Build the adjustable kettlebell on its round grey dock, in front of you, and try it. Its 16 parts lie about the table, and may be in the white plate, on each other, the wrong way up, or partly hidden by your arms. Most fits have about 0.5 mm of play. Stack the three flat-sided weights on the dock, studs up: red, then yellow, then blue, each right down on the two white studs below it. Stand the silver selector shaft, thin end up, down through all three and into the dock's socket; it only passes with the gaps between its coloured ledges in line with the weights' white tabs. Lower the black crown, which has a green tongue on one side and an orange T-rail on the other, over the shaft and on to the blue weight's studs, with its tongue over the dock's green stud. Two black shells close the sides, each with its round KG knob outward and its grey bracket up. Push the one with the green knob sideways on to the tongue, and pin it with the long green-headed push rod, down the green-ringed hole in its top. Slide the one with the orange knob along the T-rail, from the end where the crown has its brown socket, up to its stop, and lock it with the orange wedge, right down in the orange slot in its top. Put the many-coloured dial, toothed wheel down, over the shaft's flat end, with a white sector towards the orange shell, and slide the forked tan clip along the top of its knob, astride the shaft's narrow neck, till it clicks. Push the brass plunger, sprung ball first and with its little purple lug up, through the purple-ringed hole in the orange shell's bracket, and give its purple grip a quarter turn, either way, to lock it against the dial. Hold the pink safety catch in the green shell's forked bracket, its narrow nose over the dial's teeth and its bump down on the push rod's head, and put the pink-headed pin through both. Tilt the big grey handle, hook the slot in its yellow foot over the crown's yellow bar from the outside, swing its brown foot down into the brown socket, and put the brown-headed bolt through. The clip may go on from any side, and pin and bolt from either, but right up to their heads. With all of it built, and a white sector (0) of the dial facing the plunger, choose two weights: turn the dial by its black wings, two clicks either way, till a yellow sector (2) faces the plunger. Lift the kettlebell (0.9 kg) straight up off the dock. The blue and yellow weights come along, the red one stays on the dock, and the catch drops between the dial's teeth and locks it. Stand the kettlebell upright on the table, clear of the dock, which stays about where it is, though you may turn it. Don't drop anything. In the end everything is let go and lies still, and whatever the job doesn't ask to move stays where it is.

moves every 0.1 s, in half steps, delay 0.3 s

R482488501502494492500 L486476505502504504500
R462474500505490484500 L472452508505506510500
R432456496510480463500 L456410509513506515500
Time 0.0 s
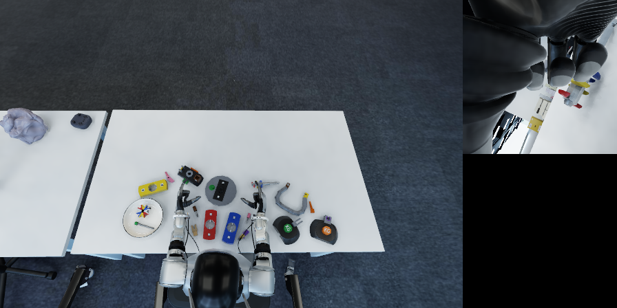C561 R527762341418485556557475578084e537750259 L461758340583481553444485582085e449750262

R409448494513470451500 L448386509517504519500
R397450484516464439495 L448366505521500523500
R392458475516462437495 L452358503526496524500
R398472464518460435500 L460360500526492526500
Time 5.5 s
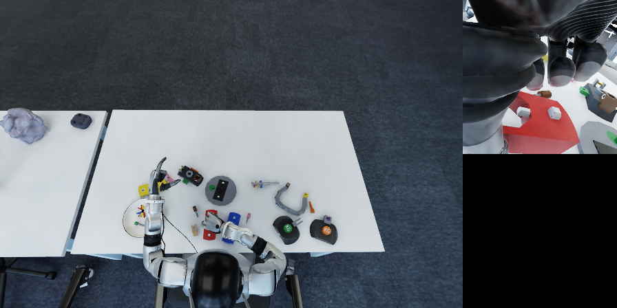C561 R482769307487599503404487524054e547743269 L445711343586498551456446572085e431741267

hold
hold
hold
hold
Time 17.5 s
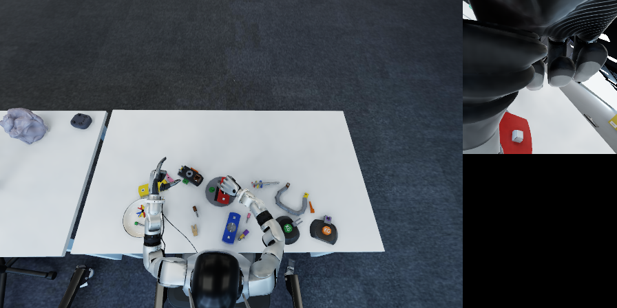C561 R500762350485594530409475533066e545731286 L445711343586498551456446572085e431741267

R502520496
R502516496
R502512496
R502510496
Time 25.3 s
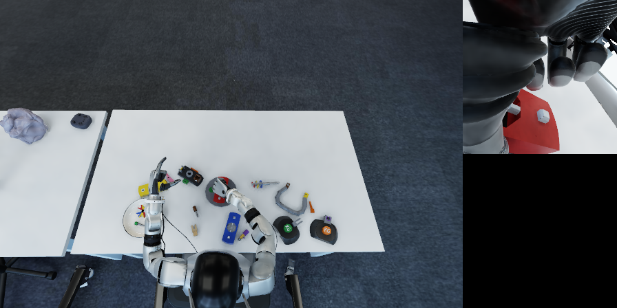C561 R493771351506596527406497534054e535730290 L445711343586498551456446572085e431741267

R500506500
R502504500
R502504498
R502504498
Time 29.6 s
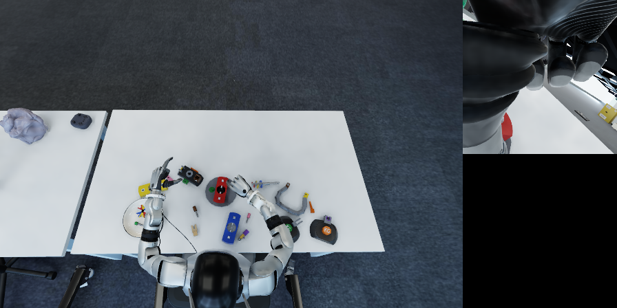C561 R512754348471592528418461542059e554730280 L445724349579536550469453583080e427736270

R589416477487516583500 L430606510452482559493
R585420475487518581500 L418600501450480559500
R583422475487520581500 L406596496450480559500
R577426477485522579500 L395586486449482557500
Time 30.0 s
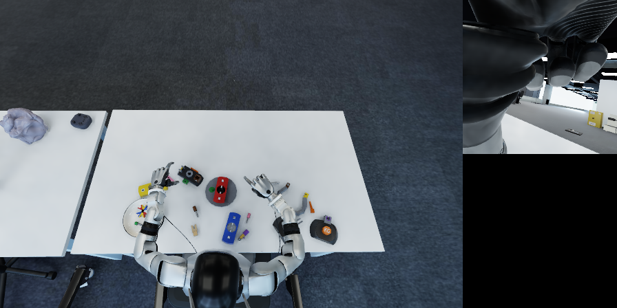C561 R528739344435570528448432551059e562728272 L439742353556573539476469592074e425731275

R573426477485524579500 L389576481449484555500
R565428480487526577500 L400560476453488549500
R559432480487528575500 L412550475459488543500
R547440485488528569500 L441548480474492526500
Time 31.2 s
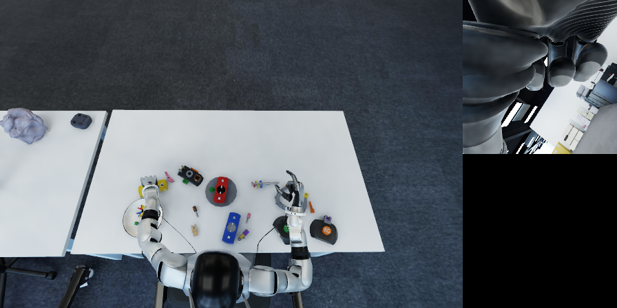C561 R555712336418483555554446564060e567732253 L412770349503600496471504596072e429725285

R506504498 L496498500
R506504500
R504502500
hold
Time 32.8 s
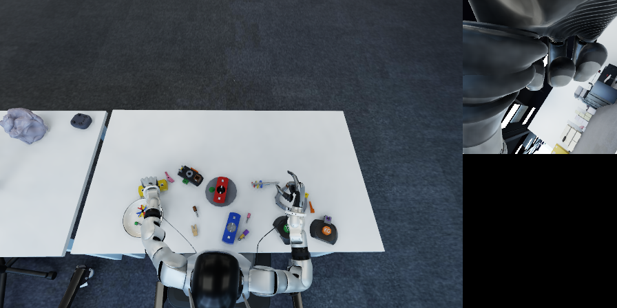C561 R556712336419483556555447564060e567732253 L411774350501600497470503595061e432726288

L506504500498502500460
L506506500498502498460
L506496500
L504484500
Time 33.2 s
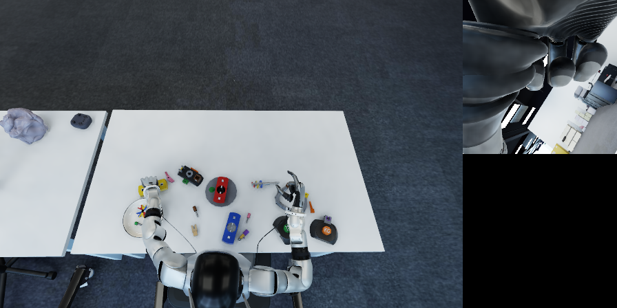C561 R556712336419483556555447564060e567732253 L411774350501600497470503595054e432726288

L506468500
L500454500
L502466502
L506482504
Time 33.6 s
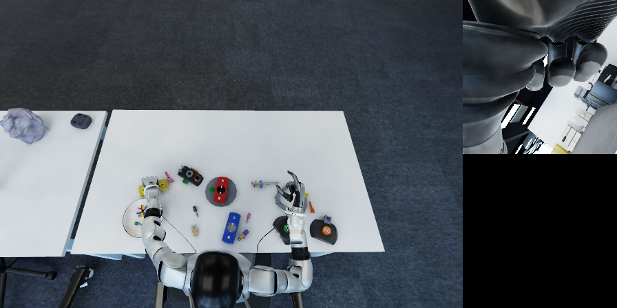C561 R556712336419483556555447564060e567732253 L412773350501600496471505596054e432726288

L502494502
L500494502
L498496500
L498496500
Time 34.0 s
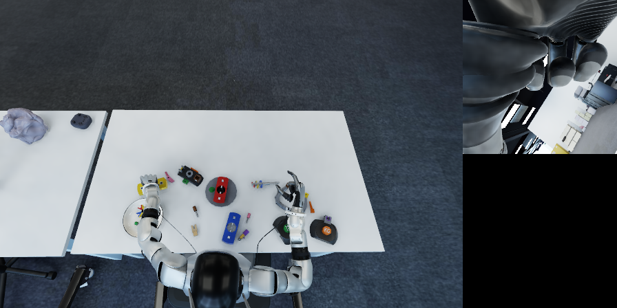C561 R556712336419483556556447564060e567732253 L412768350500600495472505596054e429724286

L498496500
hold
hold
hold
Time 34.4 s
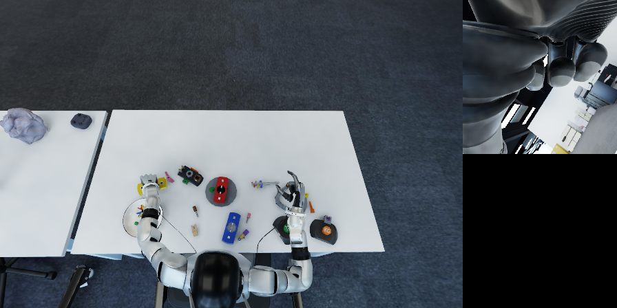C561 R556712336419483556556447564060e567731253 L412768350501600496471504596053e429724286

hold
R492504495490494505500 L514484503504504500490
R483508489482486507500 L529466508508510500490
R467516478467472516500 L565456516520532497490
R456518473457462523500 L595454520530550492490
R450524467450456529500 L621456517537562490490
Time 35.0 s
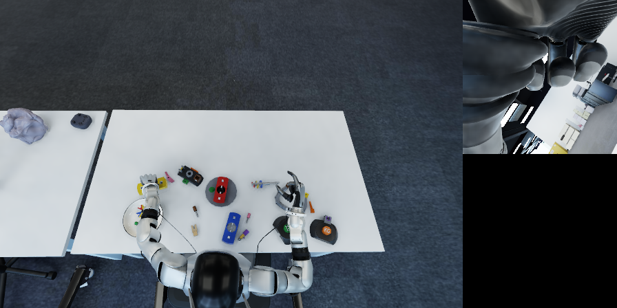C561 R556713336418484556555449566060e567731252 L413766350501600497472503596053e428724285

R448528463446454531500 L633454516541566487490
R448534461442456532506 L635454508543568487490
R448536461442456532506 L632456500543568487490
R448538461442456534505 L631460486541568487490
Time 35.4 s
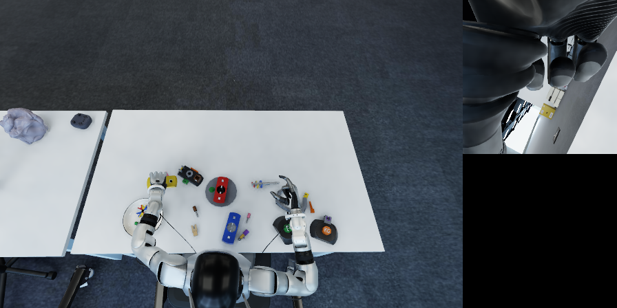C561 R549717331410486541543476587060e570727250 L427760352506599512499488599053e424725280

R448540461440454534500 L631462478541568487490
R452546461438456532500 L630466466541568489490
R453548459438456532500 L630472456539570490490
R455552459438456532500 L625476444538570492490
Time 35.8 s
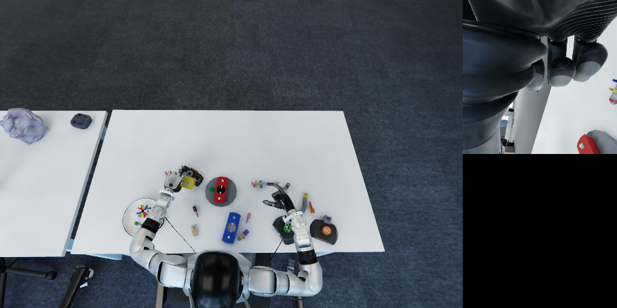C561 R539723325405479521519514597065e571723250 L449754350523593530534464587053e423727276

R458552461438456532500 L620478437537570490490
R459554460438456532500 L616478427537570490490
R461554460438454532500 L613478421535570490490
R466554462440454530500 L605476411533570490490
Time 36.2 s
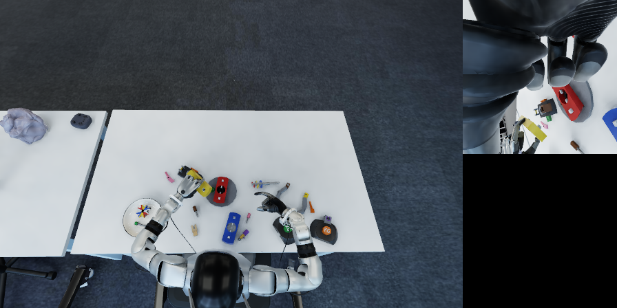C561 R531731318406467505488547587065e571722256 L469749343543582537560443556053e424729276

R470554464443456526500 L600476404531568490490
R474544470451462521500 L590476396527568488490
R479534477459466517500 L585474391525568488490
R473512484475478510500 L572476393519564489490
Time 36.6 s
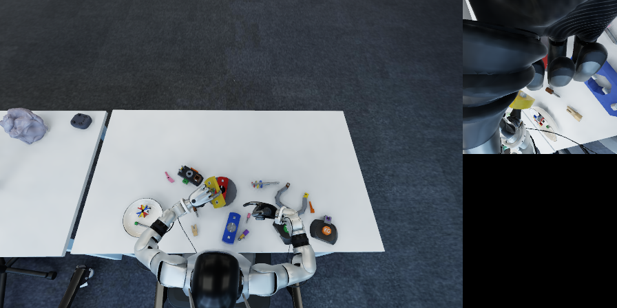C561 R523740311414449494456568559065e568725264 L487745330562572532571431516053e426730277

R465498486486490503500 L562476396517560487490
R471490488494496502500 L545480415511546489490
R482490495 L536482428507534492490
R492494500 L521488457504520494490
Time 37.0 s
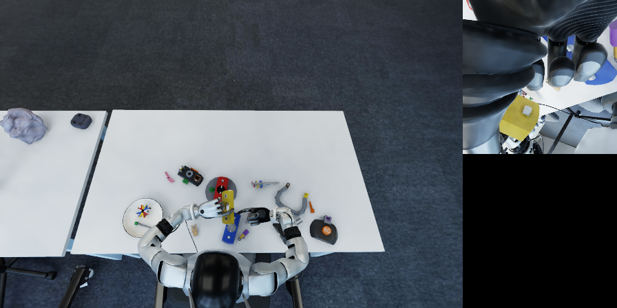C561 R519745308420441492442573535065e565727270 L500742313575564516566428479053e429731280

R496496500 L514490475502512496490
R496496500 L507496490500506496490
R496496500 L505494492
R498496500 L505496492
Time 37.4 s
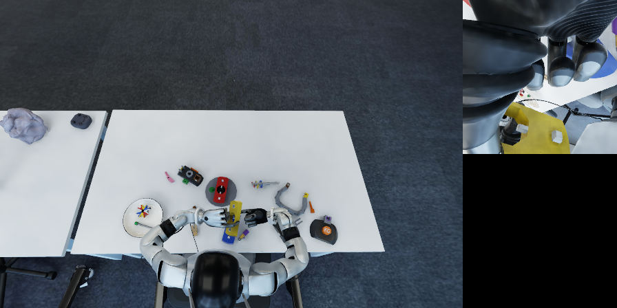C561 R516744307420440492441574533065e564728269 L504740303579561506558427465053e430732281

L506496494
L504498496
L502498496
hold
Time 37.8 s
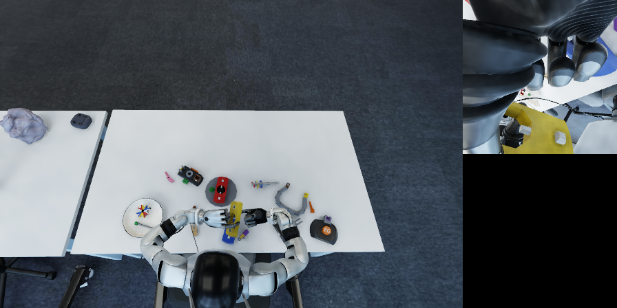C561 R516744307421439492440573533065e564728269 L504739303580560505557426464053e430732281

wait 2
R490494499
R482488497498502498500
R478482497
R478478497
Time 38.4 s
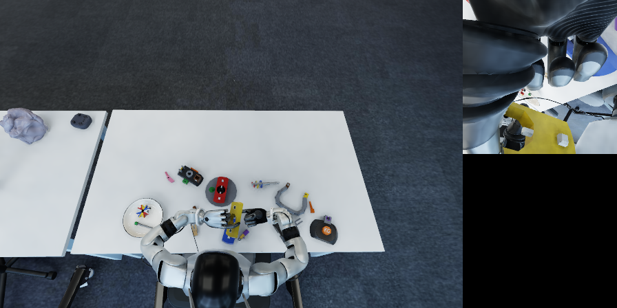C561 R516744307421439492440573533065e564728269 L505739302580559504556426463053e431732281

R482484501500502498490
R486486503500502500490
R492492504500502500460
R498494502500502500460
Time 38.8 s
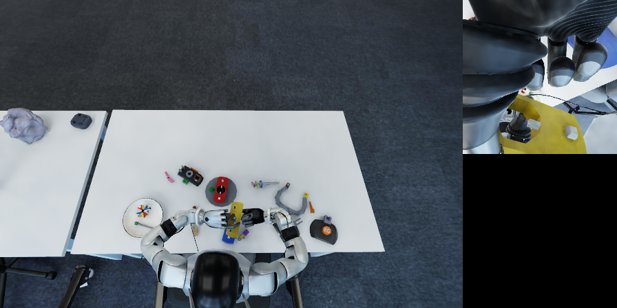C561 R512741306420440493441574532065e564728270 L505739302580559504556426463053e431732281

R498498502502502500460
R498498502502500500460
R498498502502500500460
hold
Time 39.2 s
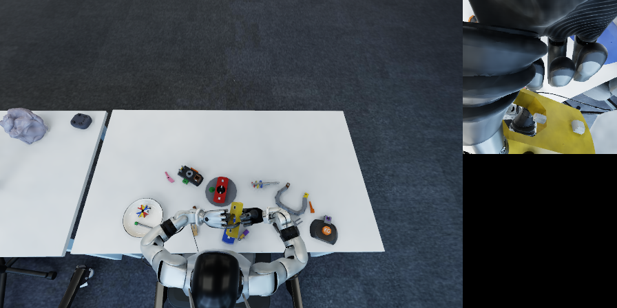C561 R511740306420440494442575532054e564728270 L505739302580559504556426463053e431732281

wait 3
L502500500500500500514
hold
hold
L500500500500500500493
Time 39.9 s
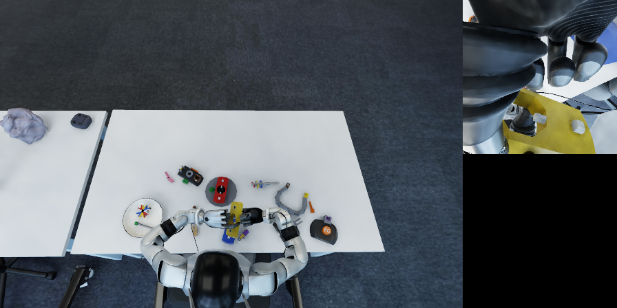C561 R511740307420440494442575532054e564728270 L505739302580559504556426463053e431732281

L500500500500500500492
hold
hold
hold
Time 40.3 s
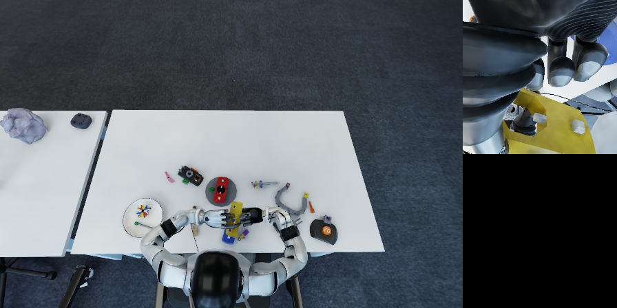C561 R511740307420440494442575533054e564728270 L505739302580559504557426463057e431732281

hold
L500500502500500500514
L500502506500500500514
L492496504500500500507
L482494505
L472486504
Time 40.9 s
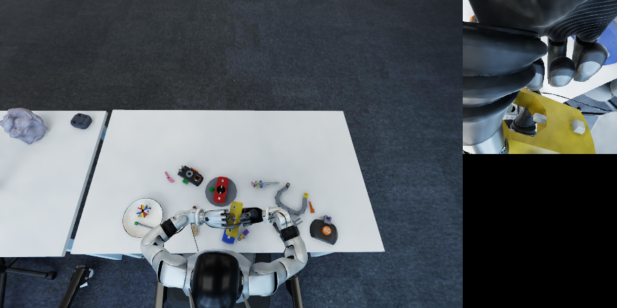C561 R511740307420440494442574533053e564728270 L505739302581559504556426463060e431732281

L468478504
L464476504
L460472502
L472482502
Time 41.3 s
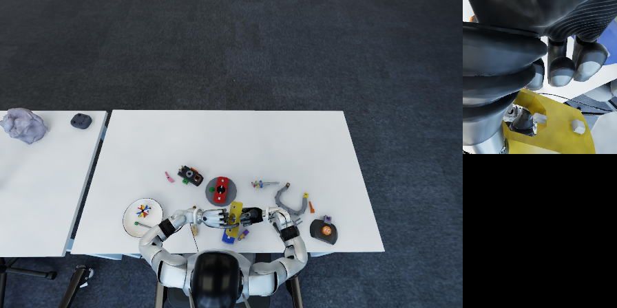C561 R511740307420440494442574533053e564728270 L502737302581559503556426463063e429730280

L486490503
L496498504
L496502506
L496502506
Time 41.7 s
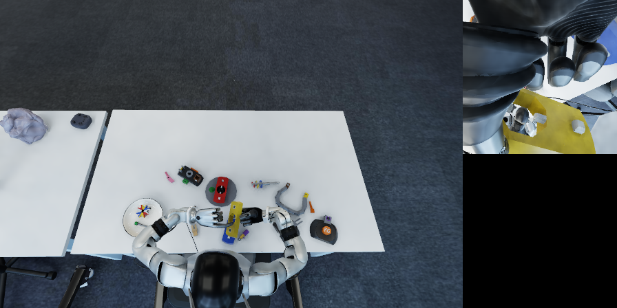C561 R511740307420440494442574533053e564728270 L497733302581559503556426463063e425727279

L496502506
L496502506
L496502504
L496502504
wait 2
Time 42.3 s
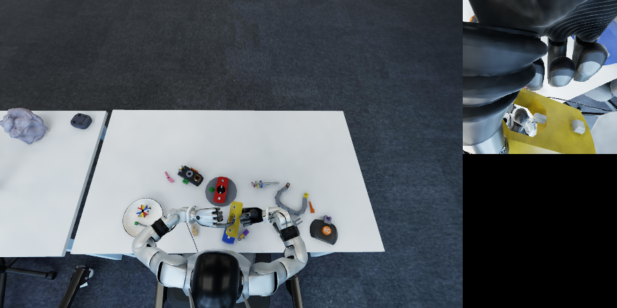C561 R511740307420440494442574533053e564728270 L497733302581559503555426463064e425727279

hold
hold
L499484512496492494500
L497468524493484488500
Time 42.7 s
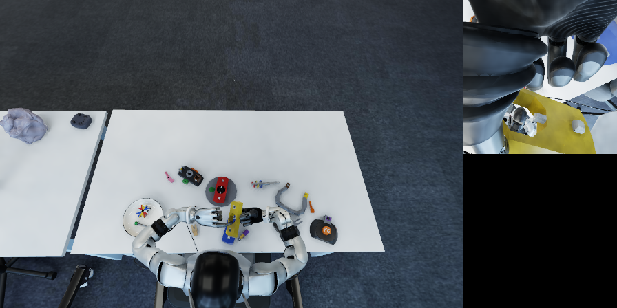C561 R511740307420440494442574533053e564728270 L497733303581559504556426463064e425727279

L489440545484470473500
L484420559478462461500
R495498508514494497490 L470412574469456454500
R489496519526488494490 L463412578465454452500
R482496531547480487490 L451422579459456452500
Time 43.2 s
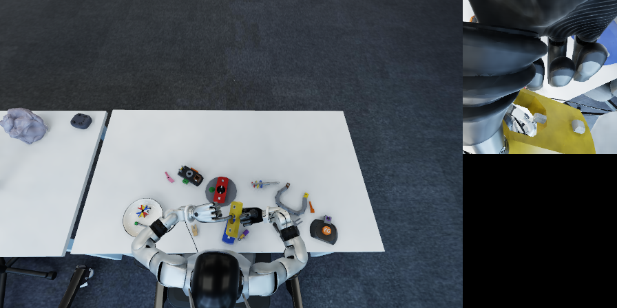C561 R511740307420440494442574533053e564728271 L496727308585552510553419475064e424727278

R478500535559474482490 L443428576455458453500
R478506539569470478490 L430442572451462453500
R480512541571468478490 L422452567451466453500
R482518541573468476490 L414466561449468453500
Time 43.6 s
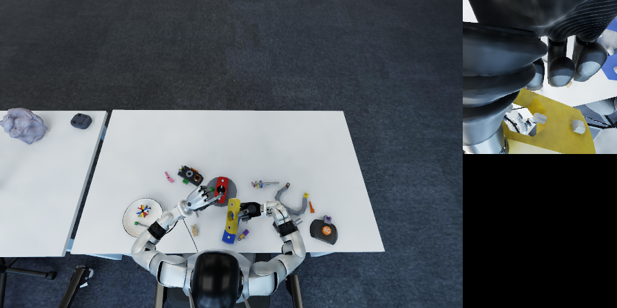C561 R508738311419447476442570542053e562726276 L489714321591532525531405508064e424729275

R484522541573468476490 L407474558449470453500
R486524541573466474490 L399488550447474453500
R487524543573466474490 L393498547449476453500
R489526543573466474490 L392508537453480455500
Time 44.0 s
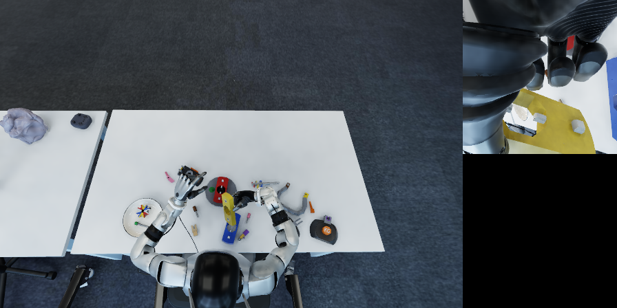C561 R504739318422475442440556557053e556723284 L475707333591517538500409542064e423730272

R488528541573466476490 L392516531457484457500
R486530541573466476490 L409518520468488464500
R484530541573464476490 L425516513478492471500
R484530541573464474490 L456506505489496485500
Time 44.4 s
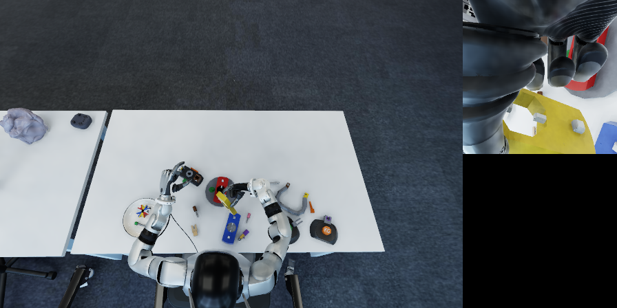C561 R501742325436514424433539564053e549720291 L457708341588506547469431565064e422730268

R486532541573462474490 L480500501496498494500
R486534539573462476490
R484534537573460476490
R484534537571460476490
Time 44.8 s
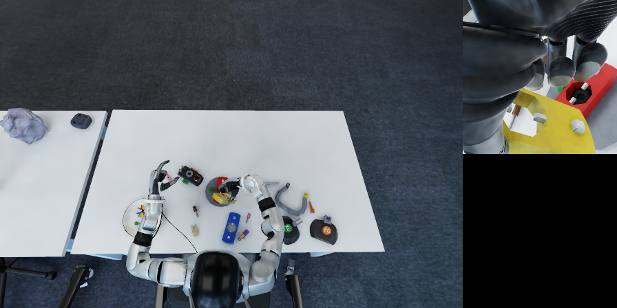C561 R498747332458554428424522561053e542717294 L445711343586498551456447572064e421730265

R484534537571458476490
R486536537571456478490
R488536537571456480490
R488530533565458484490
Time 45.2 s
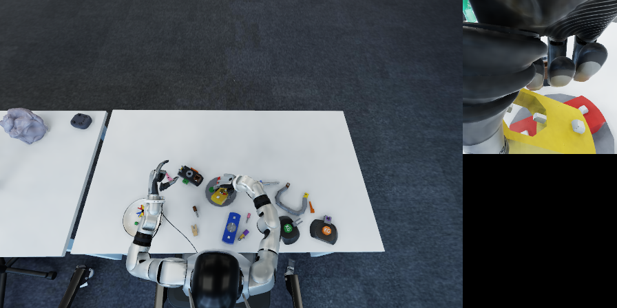C561 R495753338482585451413510548053e538715296 L445711343586498552455447572064e421730265

R490524533559460486490
R493528524540472492490
R497532520526482494490
R499520512512492497490
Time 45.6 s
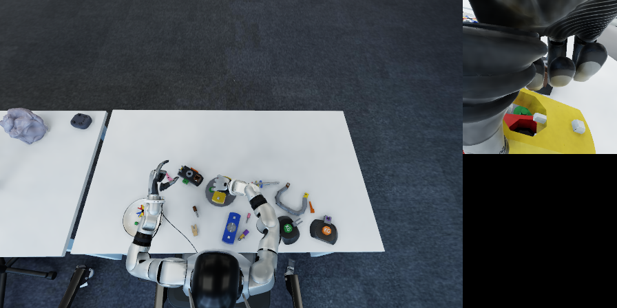C561 R493759343500599485404504527053e537715296 L445711343586498551456447572064e421730265

R503508510508498498490
R500500506
R498498504
R498496504
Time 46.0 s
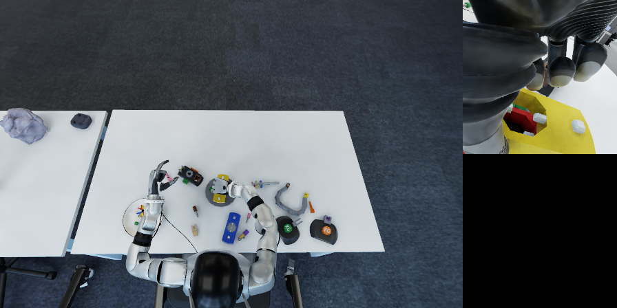C561 R493764345505600499402505517053e535716296 L445711343586498551456447572064e421730265

R498496504
R498498504
R498498504
R498496502
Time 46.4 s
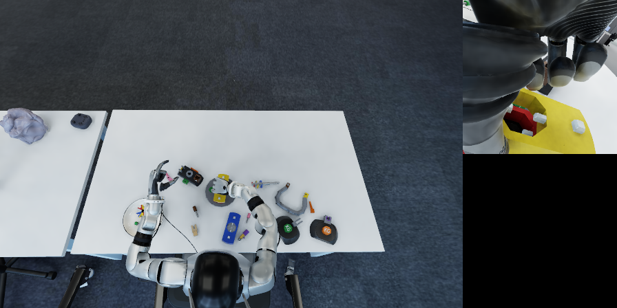C561 R493764345505600500402505517053e535716296 L445711343586498551456447572064e421730265

R498496502
hold
hold
hold
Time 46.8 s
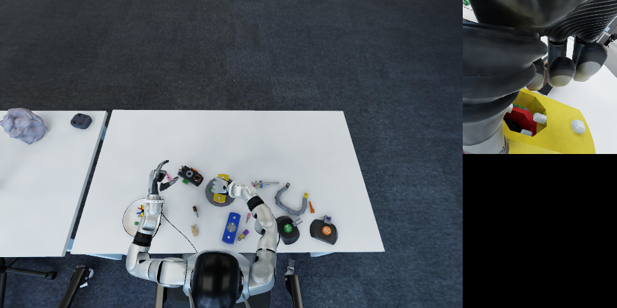C561 R493764345504600500402504517053e535716296 L445711343586498551456447572064e421730265

hold
R500504500498500500490
R500508500
R500510498
R502510498
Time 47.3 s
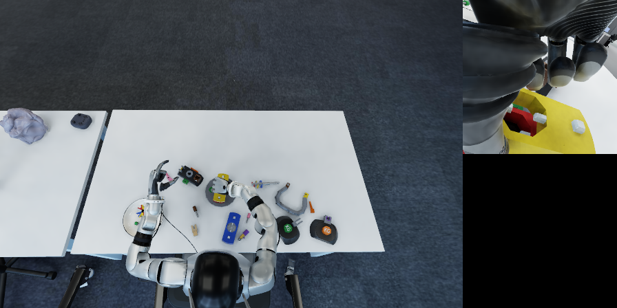C561 R493764345504600501402504517053e535716296 L445711343586498551456447572064e421730265

R500510498
R502512498
R502512498
R504514498
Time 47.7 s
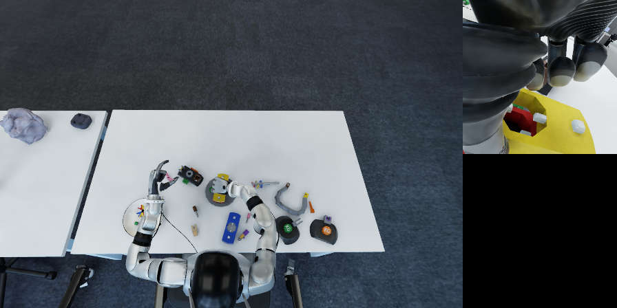C561 R492764346504600500402504517053e534716297 L445711343586498551456447572064e421730265

R502516498
R502518498
R504516498
R504512496
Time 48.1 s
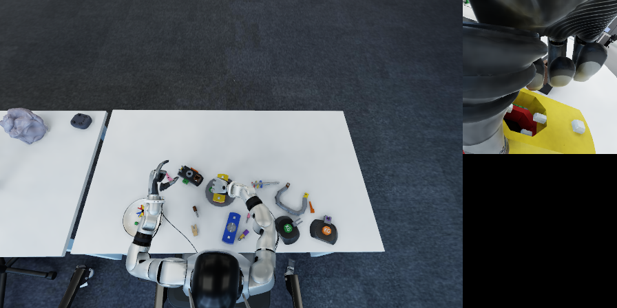C561 R492765346504600501402504517053e533717297 L445711343586498551456447572064e421730265

R502512496
R502512496
R504512496
R502510496
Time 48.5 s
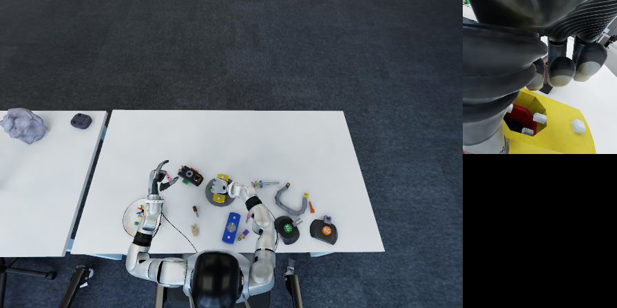C561 R492766346503600500402503517053e532717297 L445711343586498551456447572064e421730265

R502512496
R504512496
R502510496
R502512496
R504512496
R504512496
R502510496
R502506496
R504500496
R504494496
R502488496
R502492496
